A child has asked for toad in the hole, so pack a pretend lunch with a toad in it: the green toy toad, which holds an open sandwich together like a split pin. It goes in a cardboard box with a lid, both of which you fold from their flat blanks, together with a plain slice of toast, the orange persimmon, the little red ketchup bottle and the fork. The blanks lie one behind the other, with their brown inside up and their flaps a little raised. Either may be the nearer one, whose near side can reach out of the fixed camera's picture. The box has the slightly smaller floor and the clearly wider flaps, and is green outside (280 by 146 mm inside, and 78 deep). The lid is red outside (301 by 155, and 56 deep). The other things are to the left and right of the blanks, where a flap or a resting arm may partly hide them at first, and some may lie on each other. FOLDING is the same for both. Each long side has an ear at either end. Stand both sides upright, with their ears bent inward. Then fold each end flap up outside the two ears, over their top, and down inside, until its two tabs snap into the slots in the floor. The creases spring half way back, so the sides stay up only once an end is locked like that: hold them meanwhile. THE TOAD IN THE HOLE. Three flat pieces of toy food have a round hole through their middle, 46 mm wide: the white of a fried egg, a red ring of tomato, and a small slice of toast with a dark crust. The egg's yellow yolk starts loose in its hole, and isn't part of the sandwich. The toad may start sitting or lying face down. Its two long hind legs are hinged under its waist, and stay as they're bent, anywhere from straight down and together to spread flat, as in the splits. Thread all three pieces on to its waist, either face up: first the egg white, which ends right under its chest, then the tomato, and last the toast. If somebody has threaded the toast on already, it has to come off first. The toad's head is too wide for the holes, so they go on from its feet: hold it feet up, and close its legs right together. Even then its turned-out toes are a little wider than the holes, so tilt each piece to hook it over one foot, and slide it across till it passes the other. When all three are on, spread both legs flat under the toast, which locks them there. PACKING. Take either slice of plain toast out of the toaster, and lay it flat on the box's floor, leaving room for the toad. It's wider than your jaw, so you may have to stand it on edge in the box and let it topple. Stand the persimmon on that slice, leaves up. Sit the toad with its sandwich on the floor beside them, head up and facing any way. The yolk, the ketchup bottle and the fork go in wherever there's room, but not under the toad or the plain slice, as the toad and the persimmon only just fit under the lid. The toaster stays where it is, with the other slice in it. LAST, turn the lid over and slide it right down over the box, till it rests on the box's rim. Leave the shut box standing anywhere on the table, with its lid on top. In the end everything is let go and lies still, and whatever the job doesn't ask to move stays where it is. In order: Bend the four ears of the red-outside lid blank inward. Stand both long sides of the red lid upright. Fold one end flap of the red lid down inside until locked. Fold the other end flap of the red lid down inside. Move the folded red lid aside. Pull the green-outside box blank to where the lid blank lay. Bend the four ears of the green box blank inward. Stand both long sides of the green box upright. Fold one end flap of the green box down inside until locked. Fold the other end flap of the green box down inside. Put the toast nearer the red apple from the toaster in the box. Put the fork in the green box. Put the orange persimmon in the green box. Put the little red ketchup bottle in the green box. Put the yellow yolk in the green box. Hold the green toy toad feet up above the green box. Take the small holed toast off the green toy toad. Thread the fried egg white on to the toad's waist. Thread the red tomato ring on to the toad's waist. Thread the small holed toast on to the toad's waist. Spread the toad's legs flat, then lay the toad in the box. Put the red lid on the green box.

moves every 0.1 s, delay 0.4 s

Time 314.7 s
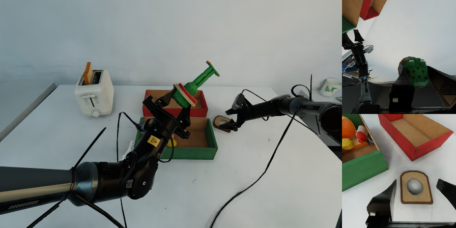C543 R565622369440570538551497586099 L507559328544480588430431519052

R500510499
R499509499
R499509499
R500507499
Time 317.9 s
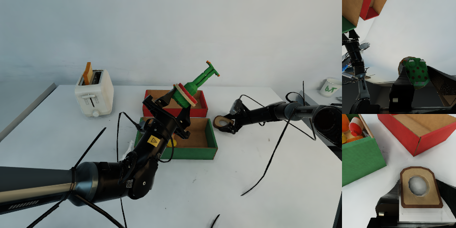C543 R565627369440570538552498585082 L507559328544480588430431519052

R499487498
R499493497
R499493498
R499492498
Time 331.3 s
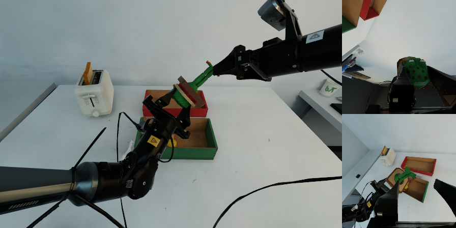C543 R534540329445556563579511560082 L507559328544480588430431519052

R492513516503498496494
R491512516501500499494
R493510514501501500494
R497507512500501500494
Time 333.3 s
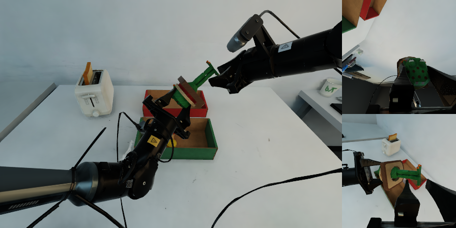C543 R529546334445556562560475576042 L507559328544480588430431519052

R502499503500501500494
R503499503500501500494
R503499503500501500494
R503499503500501500494
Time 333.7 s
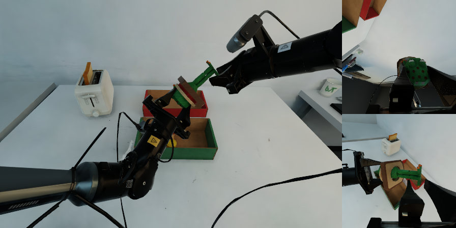C543 R529546334445556562560474576033 L507559328544480588430431519052

R503499503500501500494
R503499503500501500494
R502499503500501500494
R502499503500501500494
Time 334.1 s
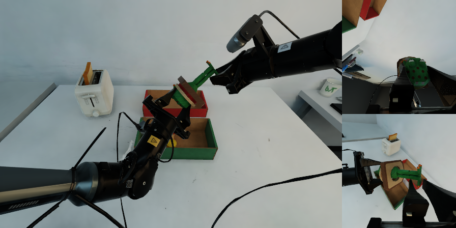C543 R529546334445556562560474576025 L507559328544479588430431519052

R502499502500501500494
R502500501500500500494
R501500501499500500494
R501500501499500500495
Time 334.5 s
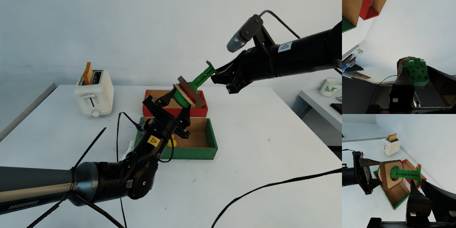C543 R530546335445555563560474575017 L507559328543479588430431519052

R501500501499500500495
R505510498498504513507
R508520495496509526500
R505530491495512538500
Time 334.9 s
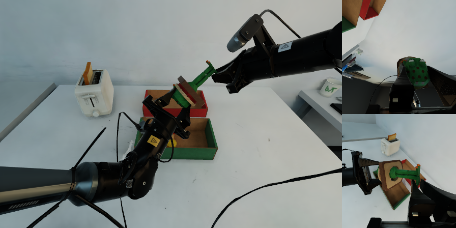C543 R530546335446555563560474575015 L507559328543479588430431519052

R501531489495511540500
R500524491496508529500 L499496500
R499512495498504515526 L499495500
R499504497499500505526 L499494500
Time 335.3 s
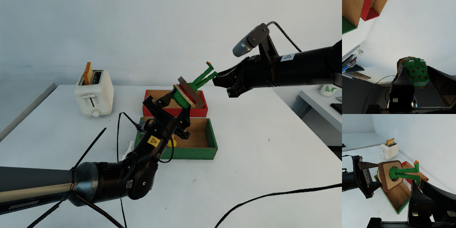C543 R532551334440543567571491570015 L507560328544481588431431520052

R499499498500499502515 L499495500
R500497499 L499496500
R501497500 L499497500
R501497500 L499497500
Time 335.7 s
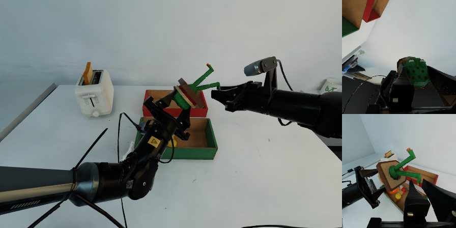C543 R532557332437531571576511564038 L507560328544481588431430519052

R500497499 L499497500
R499497499 L499497500
R499497499 L498497500
R500497499 L499497500
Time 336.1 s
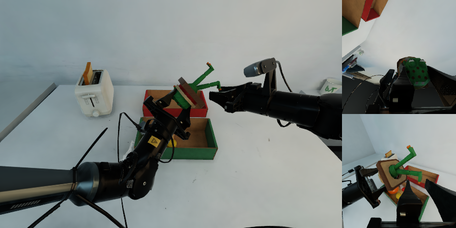C543 R532557332436531571576511564040 L508560328544480588431431519052

R500497499 L499498500
R500497499 L499498500
R500497499 L499498500
R500497499 L499498500
R500497499 L499498500
R499498499 L499498500
R499497499 L499498500
R499497499
R499498499
R499498499
R499497499
R508493489
R517488479
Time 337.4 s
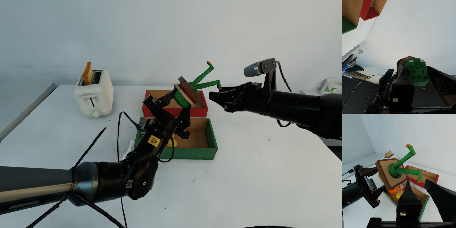C543 R532557332436530571576511564040 L507559328544480588430431519052

R515483487488506506495
R507483498479511511495
R503486507478513511500
R501484512474516514494
R499484515470519516495
R499483518464523519494
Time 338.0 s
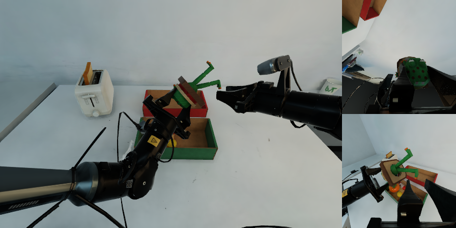C543 R536553329438533571578520559036 L507559328544480588430431519052

R500483518461524519494
R501484518460525519494
R501485517461525519494
R496496509473517512494
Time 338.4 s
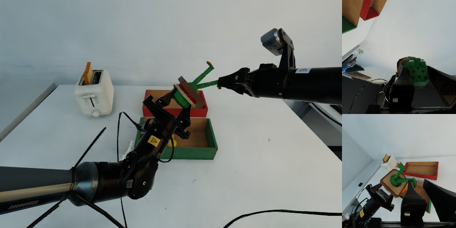C543 R535546333444545570581548533030 L507559328544480588430431519052

R491506501485509506494
R486513496494503501494
R484514496498502500494
R484513498500502500494
